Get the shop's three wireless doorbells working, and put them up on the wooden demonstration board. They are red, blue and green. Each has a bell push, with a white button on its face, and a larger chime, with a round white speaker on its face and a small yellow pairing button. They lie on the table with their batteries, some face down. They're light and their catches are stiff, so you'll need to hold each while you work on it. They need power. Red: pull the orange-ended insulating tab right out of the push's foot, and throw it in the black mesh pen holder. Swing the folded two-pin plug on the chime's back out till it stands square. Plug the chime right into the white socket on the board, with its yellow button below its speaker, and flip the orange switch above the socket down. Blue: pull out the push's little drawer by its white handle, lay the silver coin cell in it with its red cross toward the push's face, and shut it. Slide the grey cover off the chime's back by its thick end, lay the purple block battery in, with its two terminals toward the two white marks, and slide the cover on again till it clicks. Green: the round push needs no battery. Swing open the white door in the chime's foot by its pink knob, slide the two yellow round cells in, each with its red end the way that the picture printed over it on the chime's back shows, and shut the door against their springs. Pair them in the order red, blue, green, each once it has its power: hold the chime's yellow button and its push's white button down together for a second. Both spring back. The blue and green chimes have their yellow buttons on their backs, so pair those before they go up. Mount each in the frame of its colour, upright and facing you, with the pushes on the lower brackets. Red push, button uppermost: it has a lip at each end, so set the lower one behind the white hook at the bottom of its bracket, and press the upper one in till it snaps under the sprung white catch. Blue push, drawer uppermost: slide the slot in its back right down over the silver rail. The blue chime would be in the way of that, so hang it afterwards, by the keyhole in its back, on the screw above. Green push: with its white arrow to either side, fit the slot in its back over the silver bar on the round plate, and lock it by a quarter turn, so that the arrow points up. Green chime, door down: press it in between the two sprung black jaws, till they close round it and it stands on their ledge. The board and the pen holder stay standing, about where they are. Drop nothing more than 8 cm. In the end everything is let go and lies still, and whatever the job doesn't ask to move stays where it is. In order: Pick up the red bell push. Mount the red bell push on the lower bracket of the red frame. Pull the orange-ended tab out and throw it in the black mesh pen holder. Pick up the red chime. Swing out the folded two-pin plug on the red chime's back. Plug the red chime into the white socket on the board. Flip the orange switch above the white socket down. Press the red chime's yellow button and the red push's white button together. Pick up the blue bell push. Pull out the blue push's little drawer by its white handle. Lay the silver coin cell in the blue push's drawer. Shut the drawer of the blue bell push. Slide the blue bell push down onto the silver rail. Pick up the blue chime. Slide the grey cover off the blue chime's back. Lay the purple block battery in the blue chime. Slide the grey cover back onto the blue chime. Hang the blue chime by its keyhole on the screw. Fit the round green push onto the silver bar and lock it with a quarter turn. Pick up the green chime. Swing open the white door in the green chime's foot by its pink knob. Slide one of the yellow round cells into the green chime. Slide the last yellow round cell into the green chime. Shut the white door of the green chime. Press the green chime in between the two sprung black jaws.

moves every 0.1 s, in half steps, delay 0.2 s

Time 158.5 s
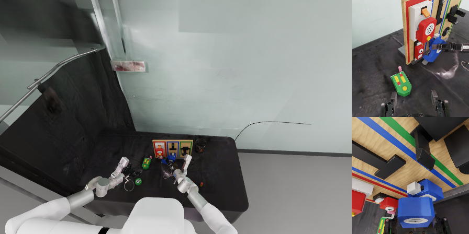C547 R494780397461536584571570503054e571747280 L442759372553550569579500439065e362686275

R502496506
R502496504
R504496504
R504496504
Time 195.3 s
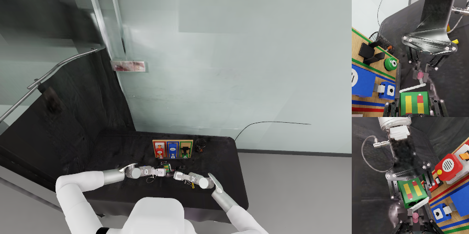C547 R501763369423543548523449583011e600728275 L494765374576554536505551414052e383692315

R512466561503490490500 L495514488499514510490
R503468556503492492490 L499516482497514508490
R495468548504492494490 L505512478496514506490
R490472539504492496490 L509510475496514504490
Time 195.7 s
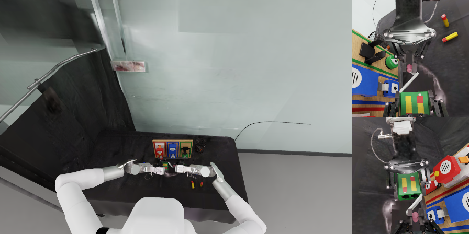C547 R503760375422551537508450586011e598726285 L491765377575557533497553415052e383690316

R486474531504494498490 L510506475498514504490
R485478523504496500490 L512504475498512502490
R487482517504496500490 L515502477498510502490
R491486509 L515502479496508500490
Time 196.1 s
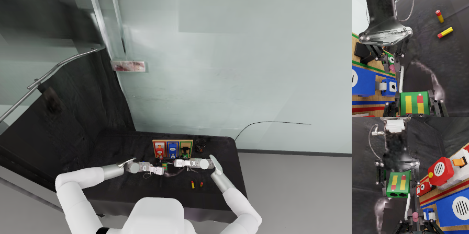C547 R502758381423554533502450587011e595725292 L490766377574560530491553416052e383689317

R492488504 L513500483498506500490
R492490502502500502514 L511500485
R492490502502500502512 L509500485
R494492502502500502509 L509500487
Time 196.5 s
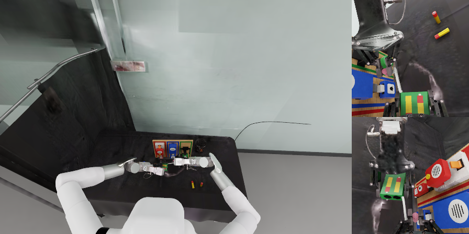C547 R501757382423555532500449586011e594724294 L491767376575560528489553416052e384689317

hold
hold
hold
hold
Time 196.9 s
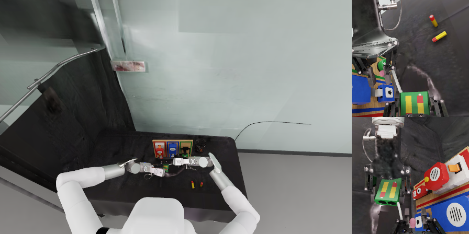C547 R500756382422554532500449586021e594724294 L493766374575560526488552416052e384689317

R510496497
R516490495
R514492497 L498502500
R514492497 L496502502
R514492497
R516492495
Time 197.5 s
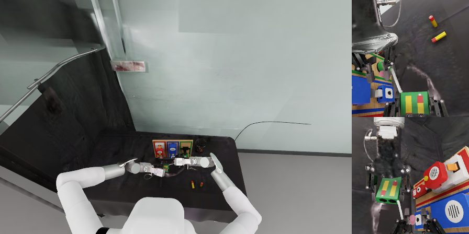C547 R502754381422554533501449586021e595723293 L493766374576560526487552416052e384689317

R514492495
R514492495
R511498491 L500496504
R508502494 L500498502
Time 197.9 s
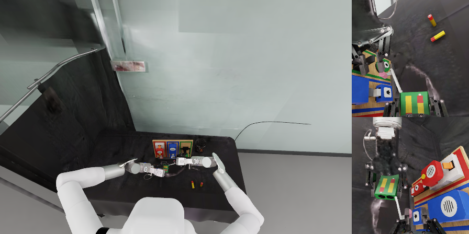C547 R505752381422553533501448585021e597722292 L492767373575561526487552415052e384689317

R502504494 L502498502
R500504494
R500504494
R500506496
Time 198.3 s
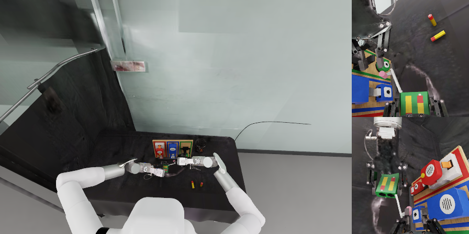C547 R506751381422553533501448585021e598722291 L492767374575561526487552416052e384689317

R500506496
R500504496
R500504498
hold
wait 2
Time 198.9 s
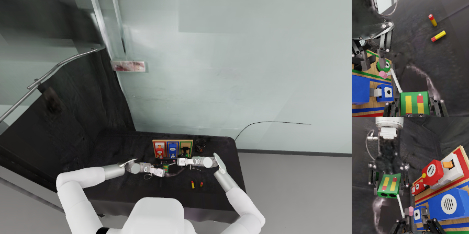C547 R506752380422553533501448586021e598722290 L492767374575560526487552416052e384689317

R519496489494502498507
R539490480488506495507
R572500467477518491505
R589514454469524488500
R597534448467528484500
R593538448467528486500
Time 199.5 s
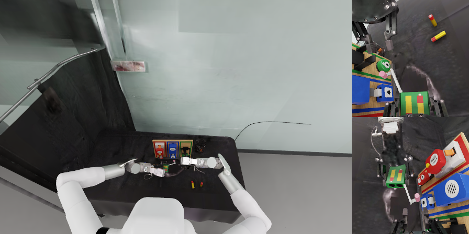C547 R516752375427561531506460592027e603718286 L492767374575560526487552416052e384689317

R589544446467530486500
R591546450469532484500
R587550451471534484500
R587554451471536484500
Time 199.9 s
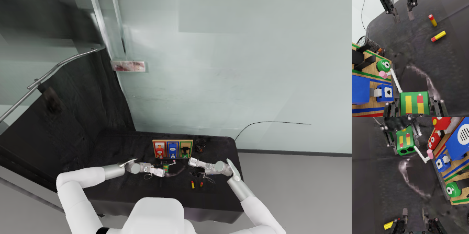C547 R534760364441575529524482595027e611712276 L492767374575560526488552416052e384689317

R579558451473534484500
R576560457477534483500
R546548471485522489500
R523536485492512495500
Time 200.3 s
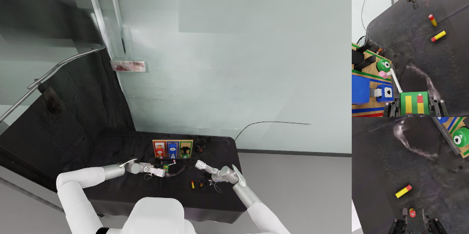C547 R551772355457587526546497589027e615707269 L492767374575560526488552416052e384689317

R508518496496506498500
R502508498
hold
hold
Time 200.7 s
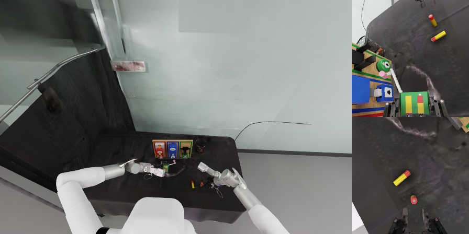C547 R556777352463590524554500584027e615707267 L492767374575560526488552416052e384689317

hold
R492518504
R485534509
R481544511
R481542511
R487530509
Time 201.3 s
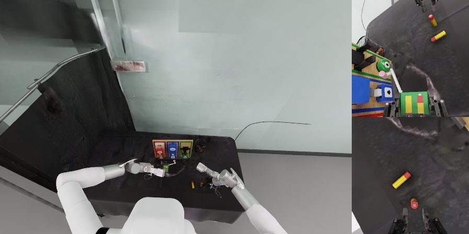C547 R554782353463590524554500584027e614710268 L492767374575560526488552416052e384689317

R490518507
R498506506
R498500504
R500498504502500500473
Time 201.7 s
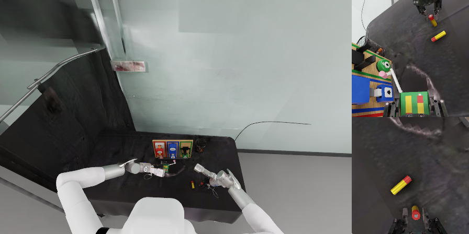C547 R552788354463590523554500584027e612714270 L492767374575560526488552416052e384689317

R500498502502500500473
R500498502502500500483
R500498500500500500488
R500498502500500500488
